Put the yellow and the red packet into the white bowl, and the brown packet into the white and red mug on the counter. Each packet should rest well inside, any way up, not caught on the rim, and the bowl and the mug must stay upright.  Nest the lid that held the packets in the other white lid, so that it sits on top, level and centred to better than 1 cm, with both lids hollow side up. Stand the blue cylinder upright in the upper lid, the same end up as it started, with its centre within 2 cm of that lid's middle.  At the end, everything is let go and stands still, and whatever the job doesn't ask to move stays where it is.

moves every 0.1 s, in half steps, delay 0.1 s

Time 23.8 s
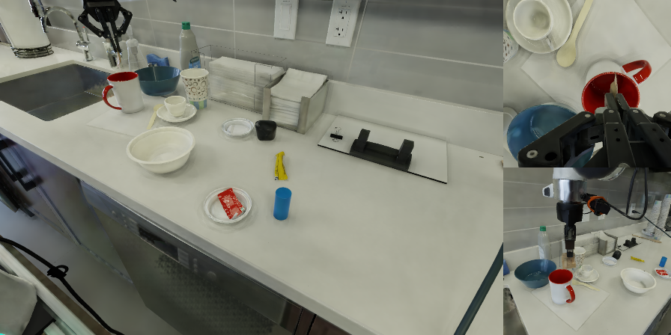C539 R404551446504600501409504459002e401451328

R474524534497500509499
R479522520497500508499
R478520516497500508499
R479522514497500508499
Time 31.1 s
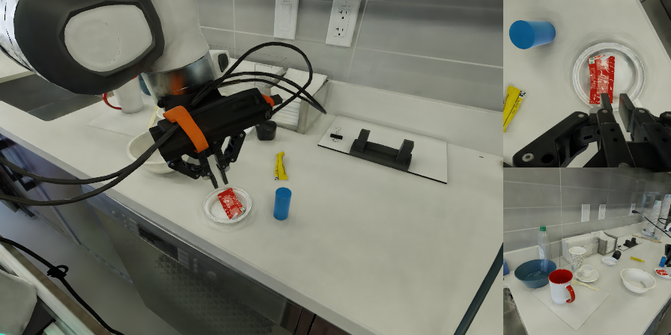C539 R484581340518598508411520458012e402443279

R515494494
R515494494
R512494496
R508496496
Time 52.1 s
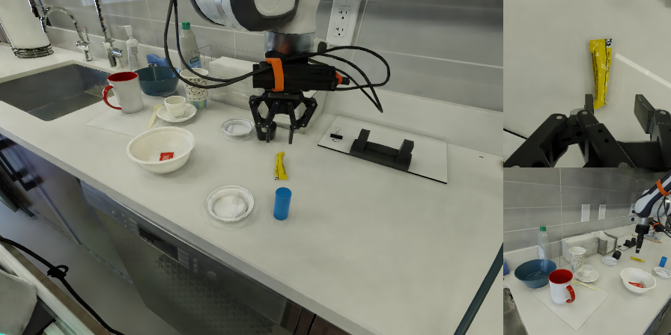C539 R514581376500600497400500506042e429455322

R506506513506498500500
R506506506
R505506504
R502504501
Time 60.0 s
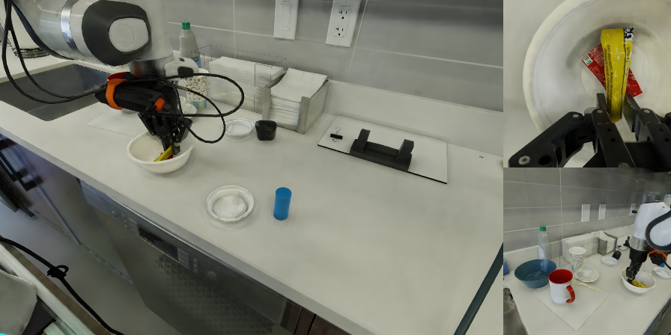C539 R449593383501600499409502541019e409446311

R496500501
R496500501
R496500501
hold
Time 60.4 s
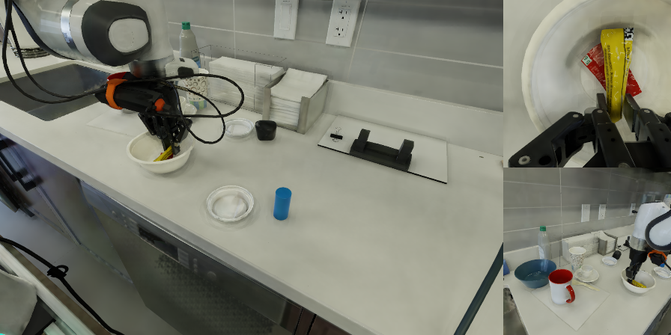C539 R449593383501600499409501541019e409446311

hold
hold
hold
R499500497500500500514
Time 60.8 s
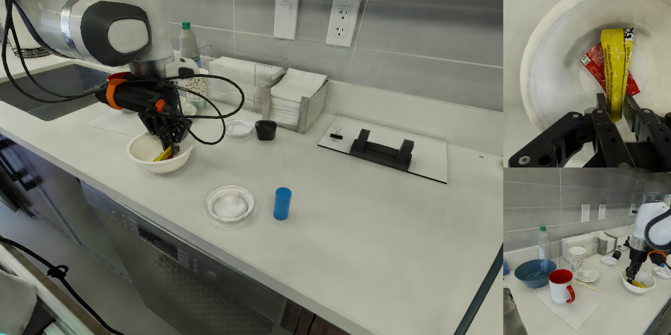C539 R449593384500600500409500541019e409446311

R499500497500500500512
R499500497500500500512
R500500500500500500505
hold
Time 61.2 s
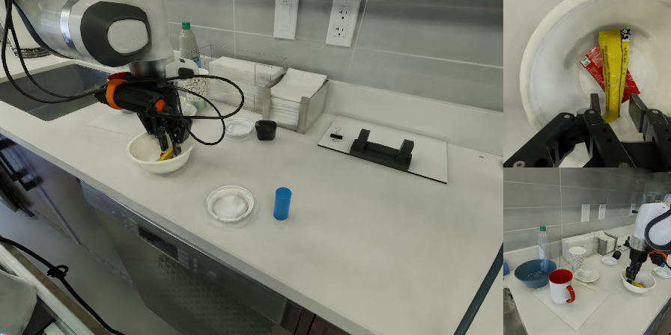C539 R449593383500600500409500541032e409446310

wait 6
R500476500
R500454500
R513420481502508501500
R526392458503516503500
R552392418504530506500
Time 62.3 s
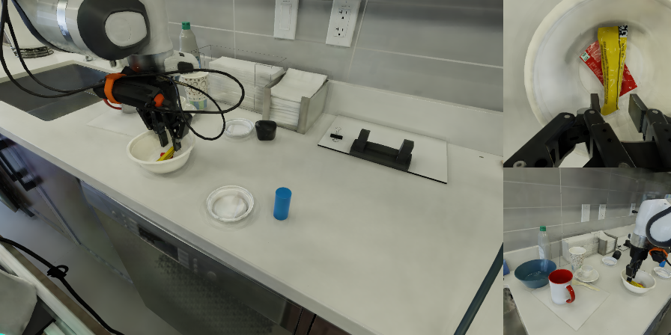C539 R451585382499600502410499544032e407444303

R574402385508540509500
R585432357511552512500
R586456347514560515500
R582474346513562517500
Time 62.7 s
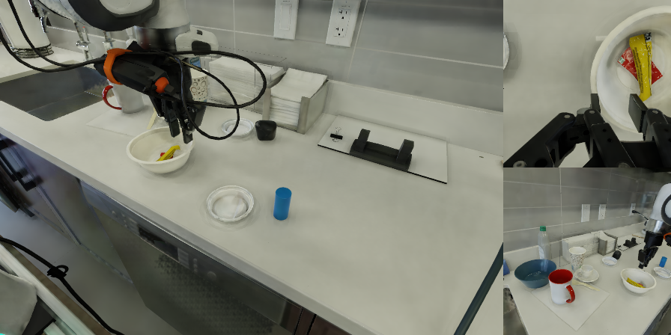C539 R464576367496600507422493562032e404443290

R581486350513560517500
R581494356513560517500
R584500359516562516500
R582508367514554515500
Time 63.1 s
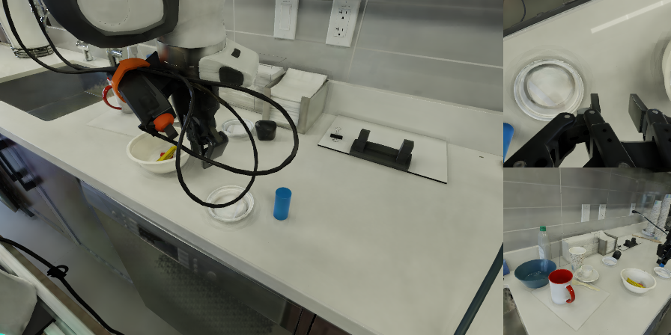C539 R478575346493598517446482582032e402443281

R579516375513548513500
R567520398509538511500
R561522417503532509500
R547516448500520506500
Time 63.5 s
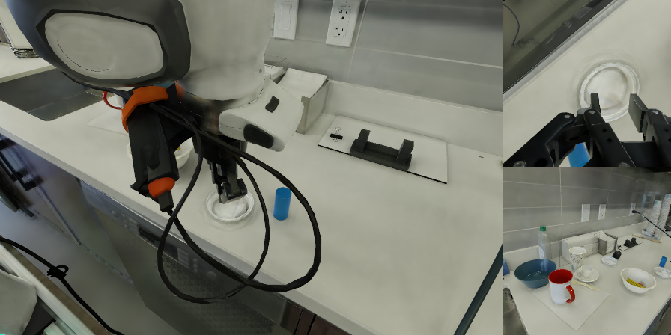C539 R487578329492596527467472590032e403444279

R535510471497510503500
R525506487495504503500
R520502492
R517500493
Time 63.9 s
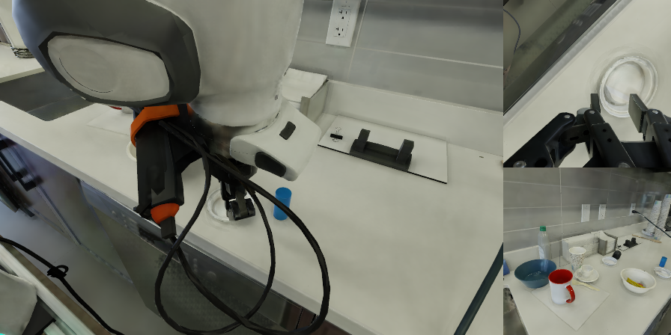C539 R489579326492596527472471592032e406444280

R516498495
R514498496
R508498496
hold
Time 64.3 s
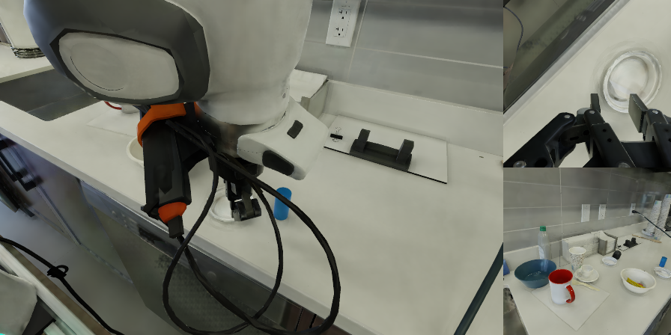C539 R492579326492596526472473592032e407444282

hold
hold
hold
hold
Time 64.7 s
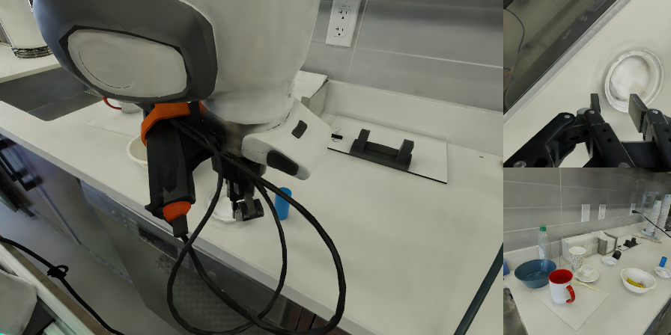C539 R491579325491596526472473592032e407443282

hold
R502516507500500500491
R504532514500500500491
R504554520500500500493
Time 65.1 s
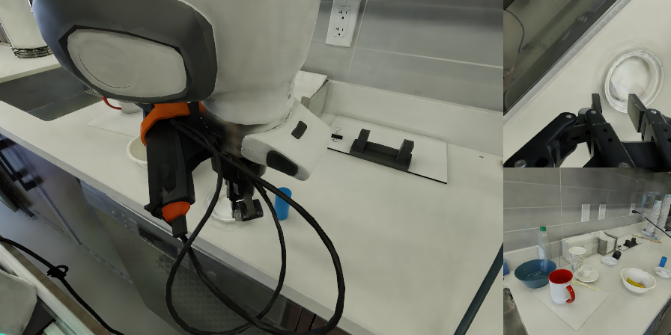C539 R491580326491596526473472592022e409444284

R506574525
R507574517497498495500
R508570509496496494500
R509554499494496494500
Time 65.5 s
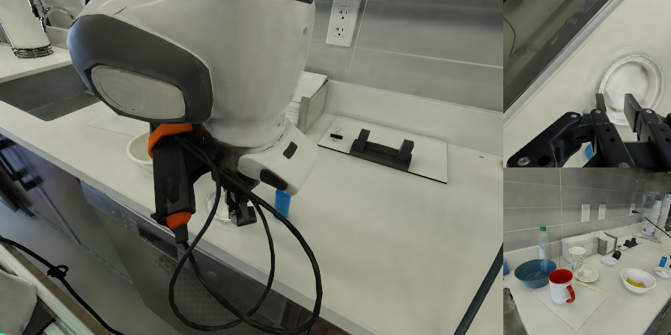C539 R489589330489596528474471592022e414444292

R509540497496496492500
R512524496496498492500
R512514496498498493500
R512506496498498493500
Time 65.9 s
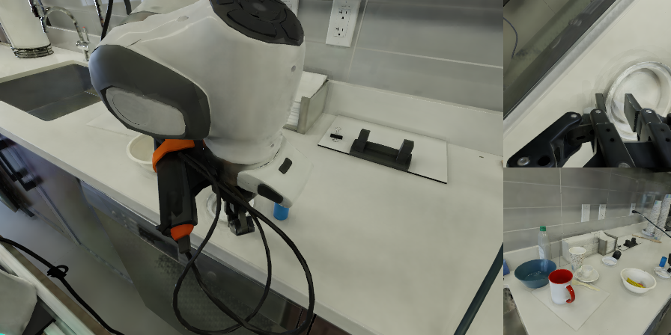C539 R489593330489596526474472592022e417445296

R512504496500498494500
R512504496500498494500
R510504495500498494500
R508504494498498493500
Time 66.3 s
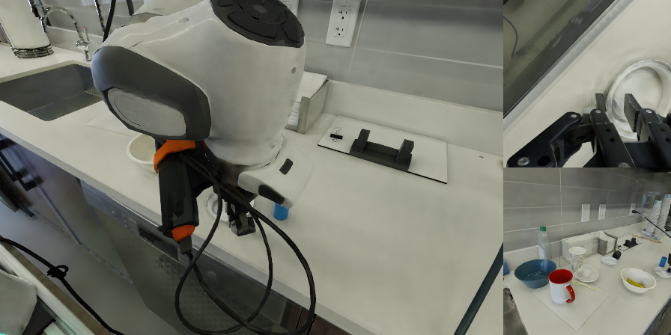C539 R490593330491596527473472592022e418445297

R506504496
hold
R496502499
R496500499
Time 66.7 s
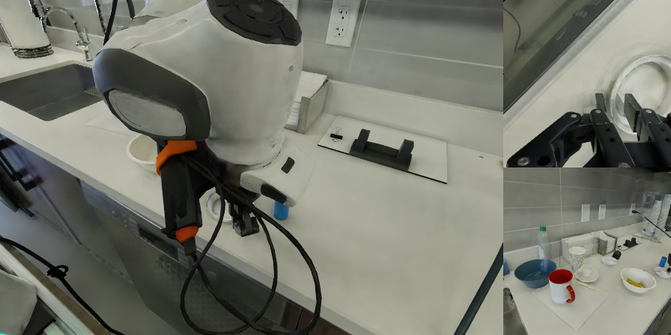C539 R491593330492596526472473592022e418445297

R494500498
R494500498
R496500499
hold
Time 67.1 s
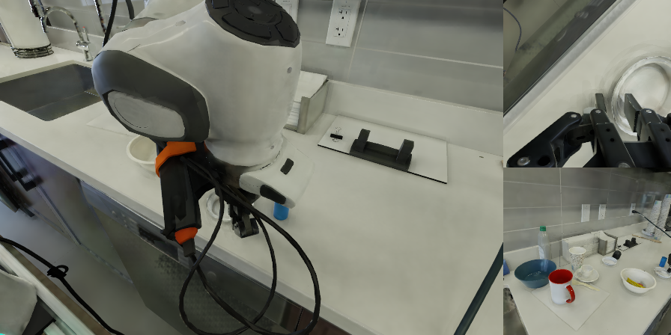C539 R491594330492596525472473592022e418445297

R499496502
R499496502
R499496502
R499496502502500501478
R499496502502500501478
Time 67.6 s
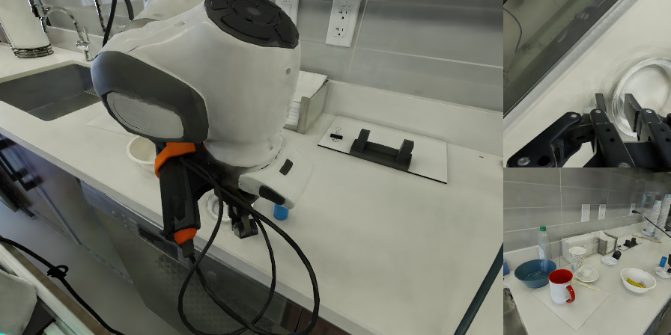C539 R491594329492596525472473592020e418445297

R499496502502500501481
R499496502502500501491
hold
hold
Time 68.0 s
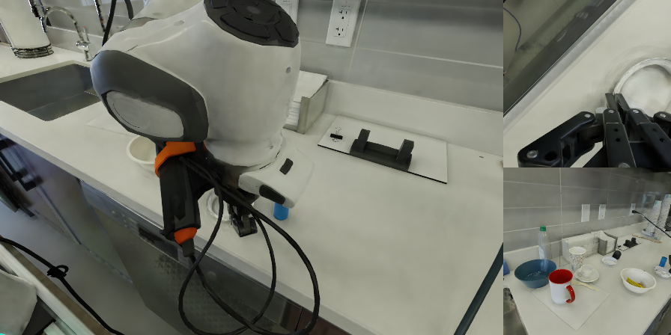C539 R491593330492596526472473592002e418445297

hold
hold
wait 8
R498480514
R493460529
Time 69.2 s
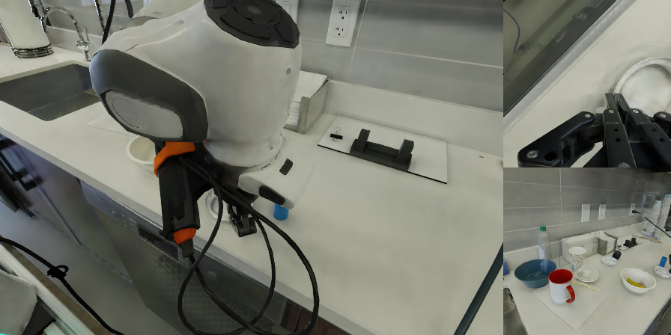C539 R490593330492596527472472592002e416445295

R493446573496500499499
R492436613494500498499
R494442652489500496499
R499452675484502497499
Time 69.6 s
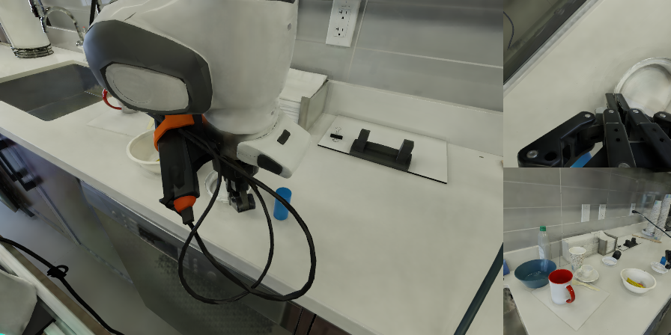C539 R489584345493596526471473592002e414444294

R506464681480502496499
R511474683478502497499
R516484680474502496499
R523492680472502495499
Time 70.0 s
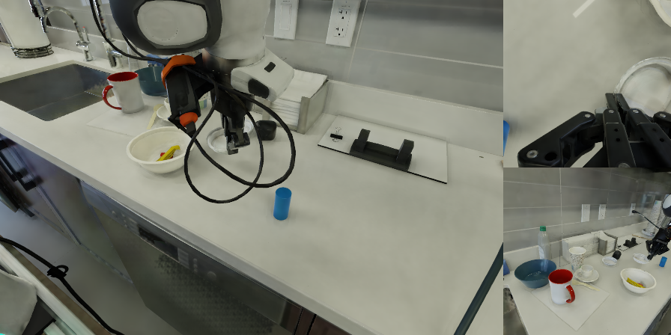C539 R488575372495598521470478593002e413445301

R524498676472502495499
R525502674474502496499
R523508649476502496499
R522512625478502497499
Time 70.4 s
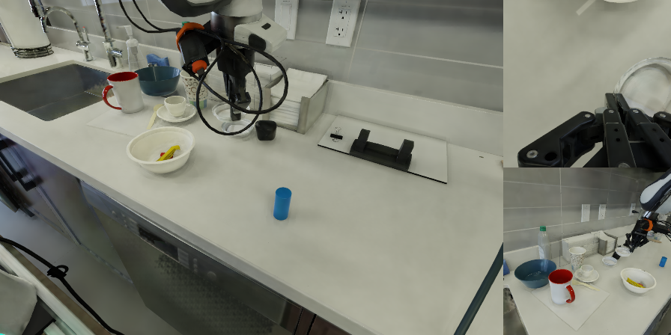C539 R489571393496599515470485594002e416447312

R517520582482502496499
R514526547484502497499
R509528524488502498499
R504526512488502498499
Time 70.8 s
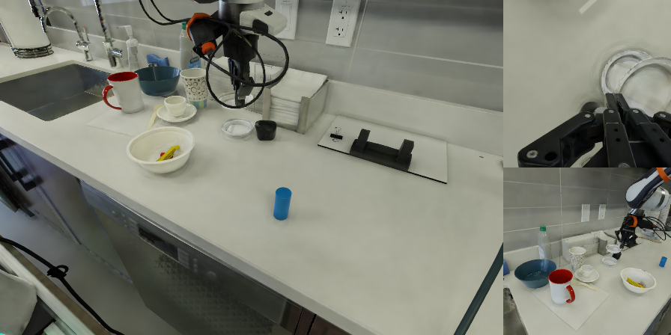C539 R491571402497599511470488595002e418450320

R501524511490502499499
R499522508490502499499
R499522510492502497499
R499516510
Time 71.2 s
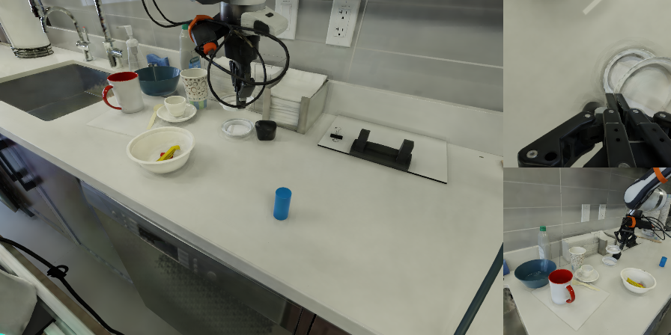C539 R492572402497600508471491595002e418451322

R497510508
R500502506
hold
R501496498
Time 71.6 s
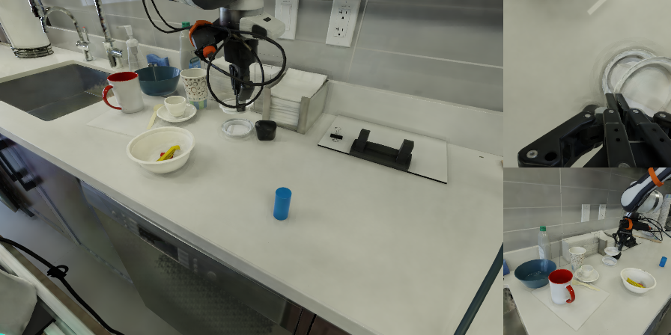C539 R492574403498600507471493595002e419452324

R499496497
R499498496
R499498496
R499498496
R499498496
R499498496
R499498496
R501514498498500499499
R500530500494500498499
R502552501489500496499
R503572503485500495499
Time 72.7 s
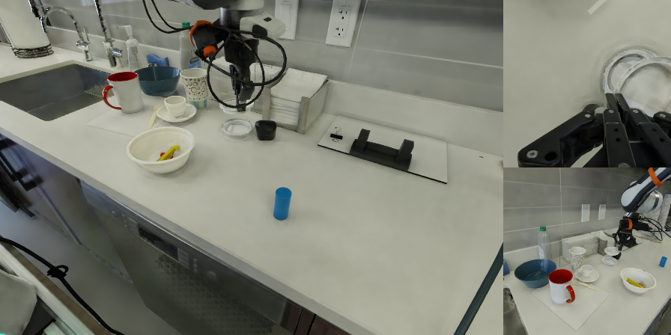C539 R492576402498600504471495596002e419453326

R502574507487500496499
R503568511492500497499
R504546514
R506528515
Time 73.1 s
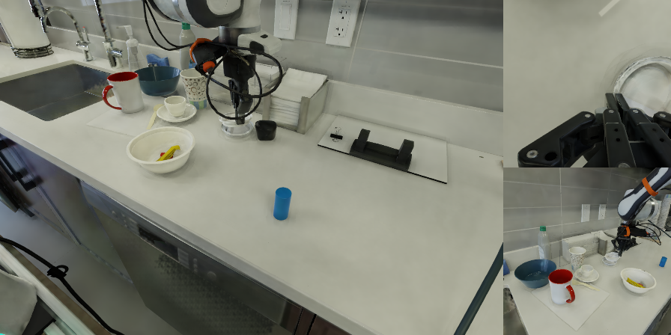C539 R491584401499600500471500596002e420455329

R506514515
R505508516
R505508516
R505508516
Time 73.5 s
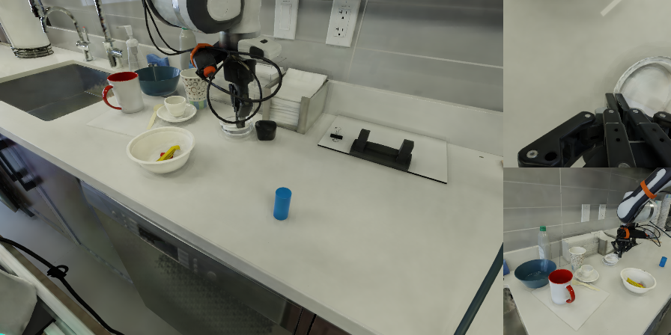C539 R491585402499600500470500596002e421456330

R504508514
R503508511
R501508509
R501504504
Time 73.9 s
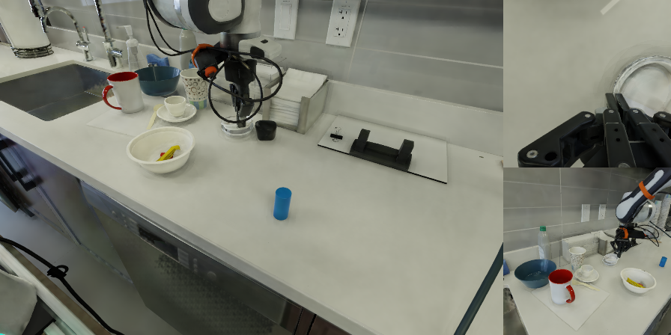C539 R492586403500600499470501596002e421457331

hold
hold
hold
hold
